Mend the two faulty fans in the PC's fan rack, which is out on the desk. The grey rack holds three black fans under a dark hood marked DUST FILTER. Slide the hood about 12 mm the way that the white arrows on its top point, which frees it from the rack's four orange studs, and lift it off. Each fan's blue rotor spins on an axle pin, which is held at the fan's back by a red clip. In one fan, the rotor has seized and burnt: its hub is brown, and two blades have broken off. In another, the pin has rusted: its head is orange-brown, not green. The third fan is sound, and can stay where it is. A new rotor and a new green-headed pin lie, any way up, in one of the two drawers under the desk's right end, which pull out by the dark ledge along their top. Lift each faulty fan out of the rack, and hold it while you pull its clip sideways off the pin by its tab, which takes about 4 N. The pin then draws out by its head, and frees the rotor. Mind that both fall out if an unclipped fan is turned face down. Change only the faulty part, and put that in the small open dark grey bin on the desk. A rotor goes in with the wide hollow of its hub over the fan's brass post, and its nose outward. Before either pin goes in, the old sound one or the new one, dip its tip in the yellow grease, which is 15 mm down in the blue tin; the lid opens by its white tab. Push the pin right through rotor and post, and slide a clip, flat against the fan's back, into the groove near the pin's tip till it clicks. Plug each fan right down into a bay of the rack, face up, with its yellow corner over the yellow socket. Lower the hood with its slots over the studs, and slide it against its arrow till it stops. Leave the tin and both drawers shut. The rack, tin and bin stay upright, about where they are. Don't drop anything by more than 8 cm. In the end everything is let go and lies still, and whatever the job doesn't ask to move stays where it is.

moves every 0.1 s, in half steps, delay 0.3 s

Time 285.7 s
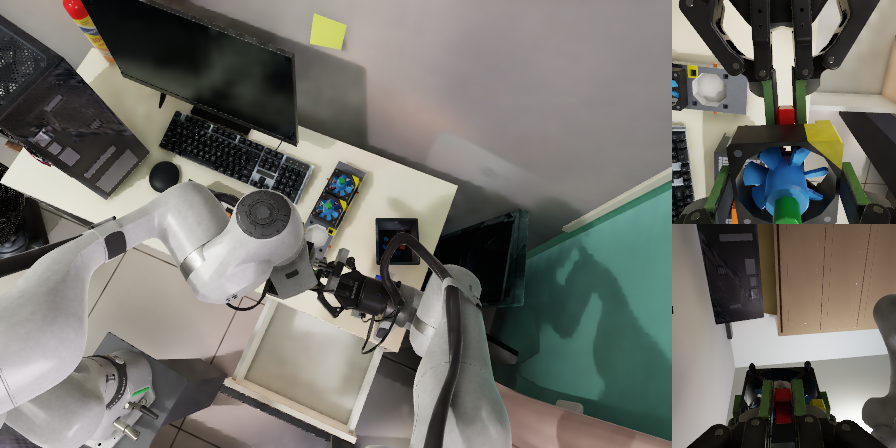C573 R483731291405492530470500405012e527639207 L476724294500600500469500405072e379624232

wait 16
R497498501
R492500504
R488500505
R483502507
R479504508
R474506509
R472506508 L503502497
R472508508 L503502497
R479508506 L503502497
R484508503 L503502497
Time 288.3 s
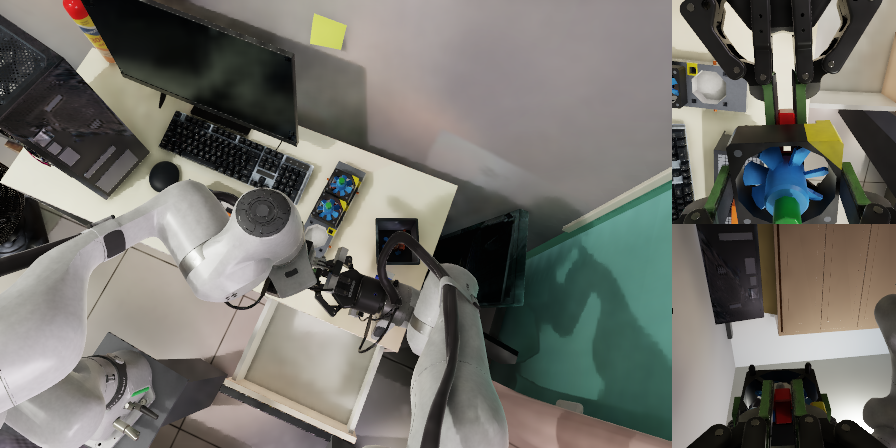C573 R481731292405491530470500405012e526639207 L476724295500600500469500405072e379624232

R487508502 L503502497
R487508502 L503502497
R487508502 L503502497
R487508502
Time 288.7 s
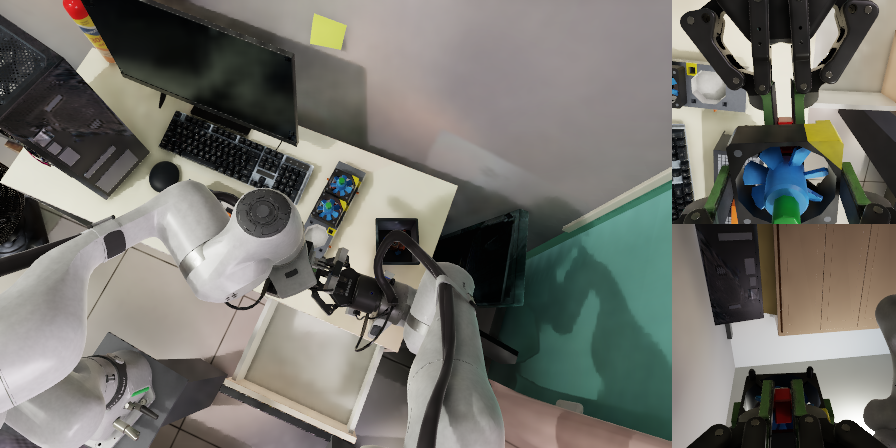C573 R480731292405491530470500405012e526639207 L476724294500600500468500405072e379624232

R487508502
R487508502 L503500499
R489506501 L504500499
R494506500 L504500499
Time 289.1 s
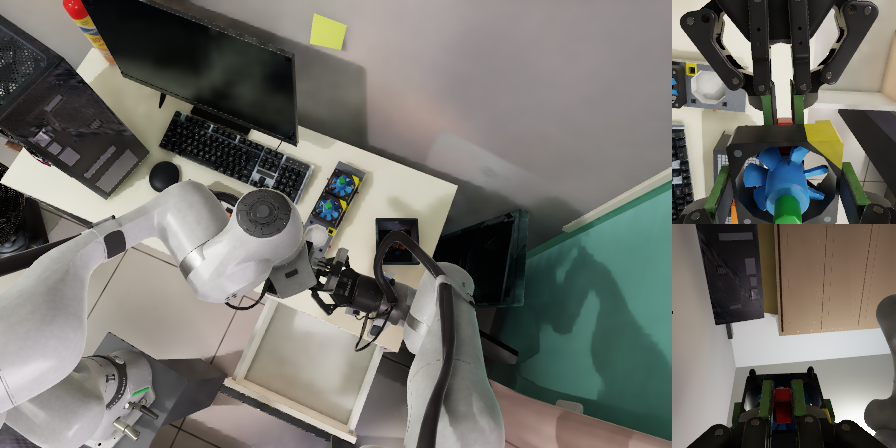C573 R480731293405491530470500405012e526639207 L476725294500600500468500405072e379624232

R496504501 L506498500
R497504501 L508496500
L508496500
L508496500
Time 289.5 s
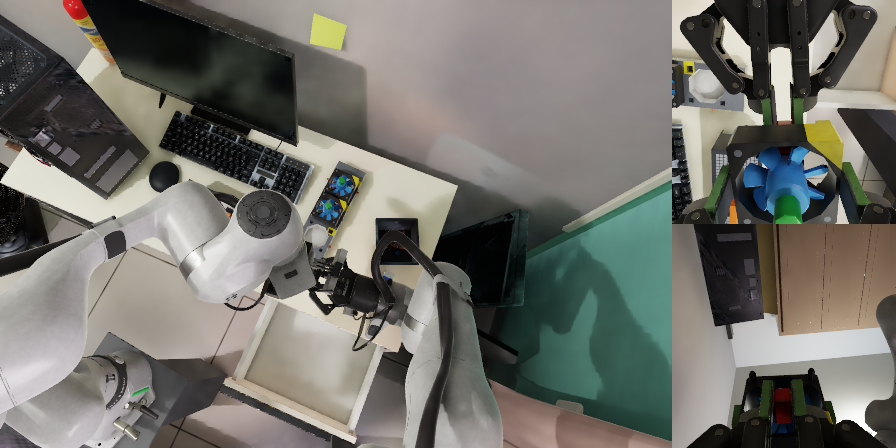C573 R479732293405491530470499405012e526639208 L475725294499600500468500405072e379624232

L508496500
R495502503 L508494500
R490502505 L510494501
R492500504 L510494501
R492500504 L511494499
R495500503 L513492500
R495500503 L513492498
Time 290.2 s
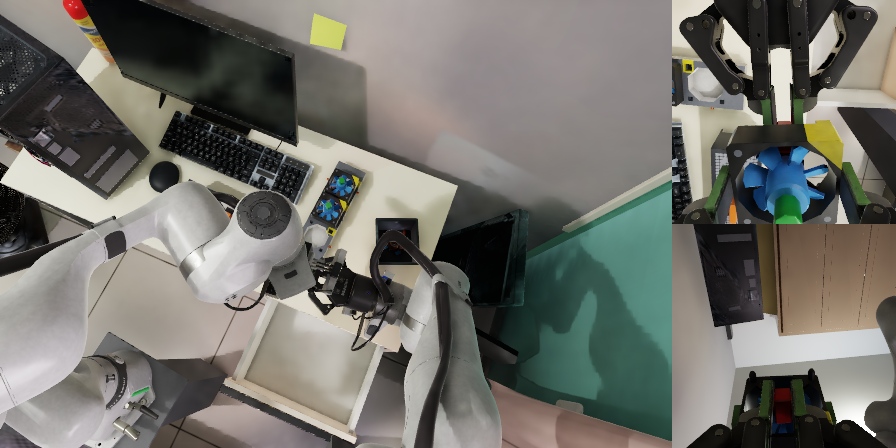C573 R478732293405491530470500405012e526639208 L475725294498600500468500405072e379624232

R495500503 L513492498
R495500503 L513492498
R495500503 L513492498
R495500503 L513492498
R495500503 L513492498
R495500503 L513492498
R495500503 L513492498
R495500503 L513492498
R495500503 L513492498
R492500504 L513492498
R488500505 L513492498
R488500505 L513492498
R491500503 L513492498
R491498503 L515492498
R493498502 L515490498
R493498502 L515490498
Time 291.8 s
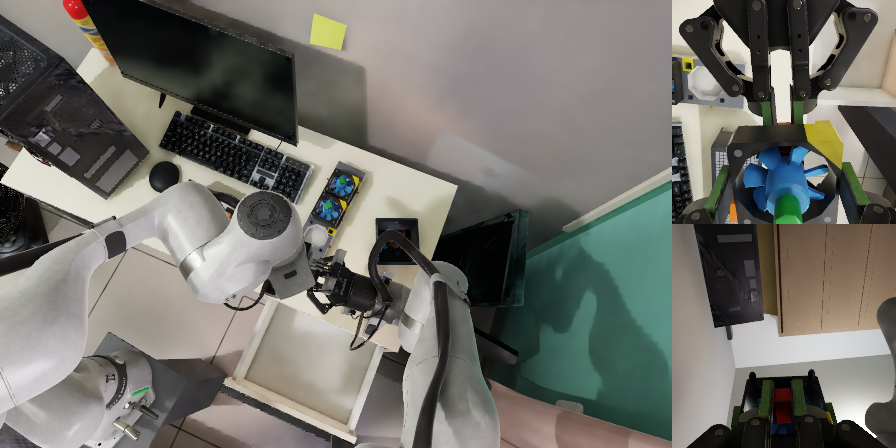C573 R477732293405491530470500405012e525639208 L475726294498600500468500405072e379624232

R493498502 L515490498
R495498503 L515490498
R495498503 L515490498
R495498503 L515490498
R495500503 L515490498
R495500503 L515490498
R495500503 L515490498
R496500501 L515490498
R497500501 L515490498
L515490498
L515490498
L515490498
L515490498
R497500501501500498514 L515490498
R497500501501500498509 L515490498
R497500501501500498509 L515490498
L513490498
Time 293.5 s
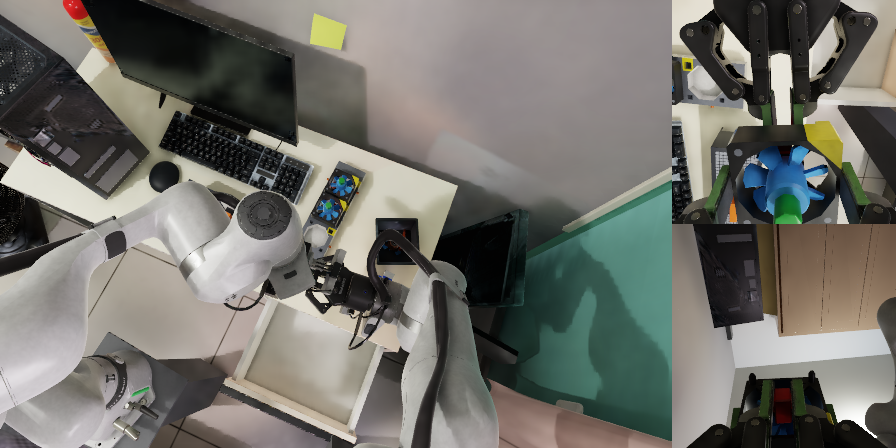C573 R477732293405491530470500405012e525639208 L475726294498600500468500405072e379624232

R527508494 L505490504
R543506490 L505490506
R562508484 L502492507
R576510478 L498494508
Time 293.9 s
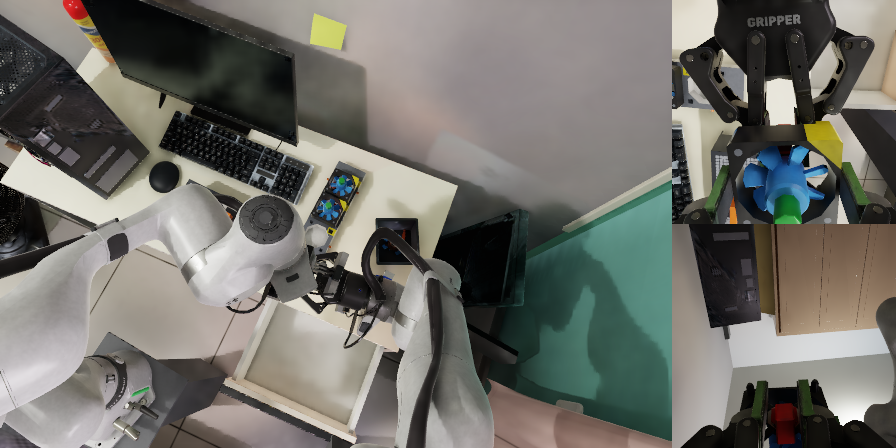C573 R474732294405491529471500404021e525639208 L476726293499600501468500405072e380624232

R580510470 L496496507
R578512465 L494498506
R563512467 L494498505
R549512471 L495500503
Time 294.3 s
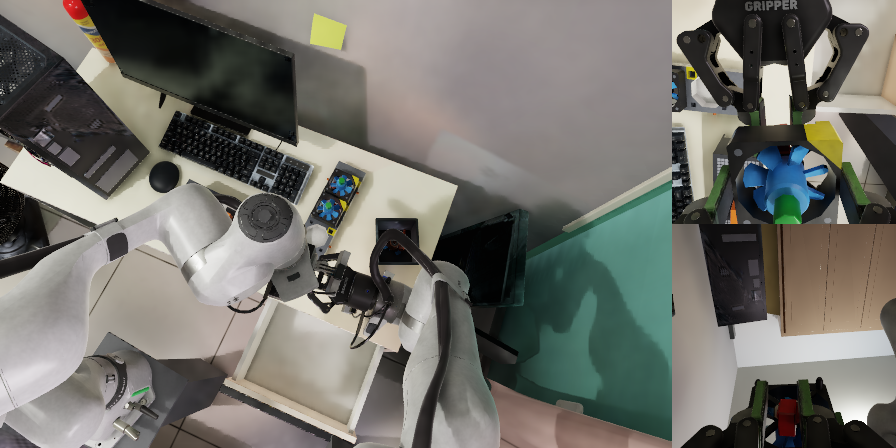C573 R481732294406492532468500405021e526639208 L477725294501600501469501405072e380624232

R535512475500494500500 L496500499
R525512479500492500500
R521514479498492499500
R521514479498494499500
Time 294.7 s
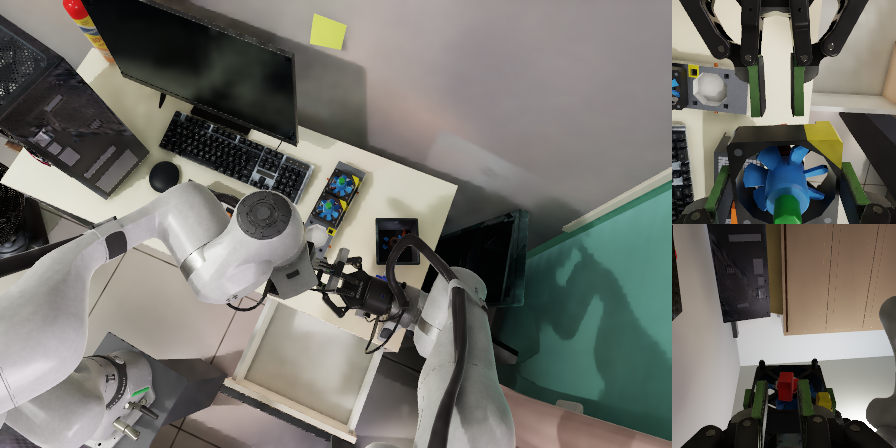C573 R486732292406492533467501405021e528639207 L477725294501600501469501405072e380624232

R521514479498494499500
R521514479498494499500
R520512483
R516508490
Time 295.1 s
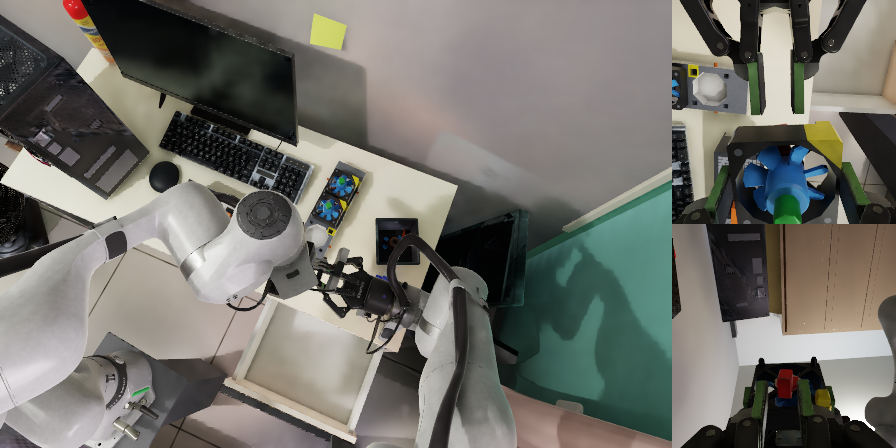C573 R487732292406492532468501405021e528639207 L477725294501600500469501405072e380624232

R508504496
hold
hold
R496498501
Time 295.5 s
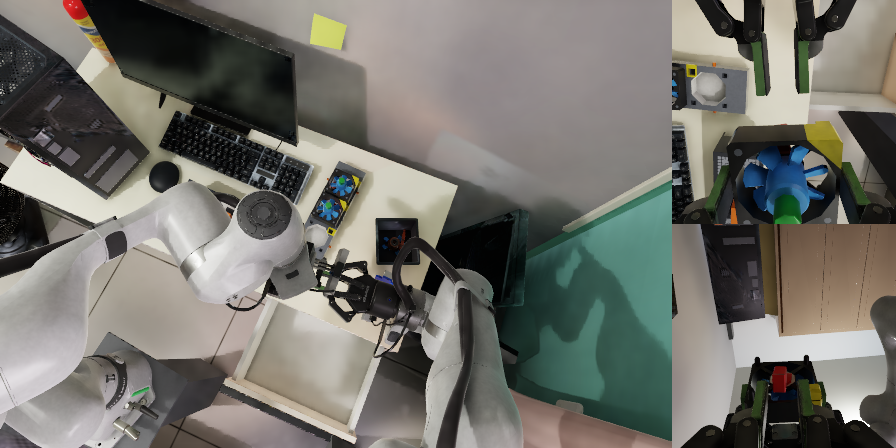C573 R489734289405492530470500405021e530640207 L476725294500600500469500405072e380624232

R496498501
R496498501
R496498499
R496500499
R496500499
R496500499
R496500499
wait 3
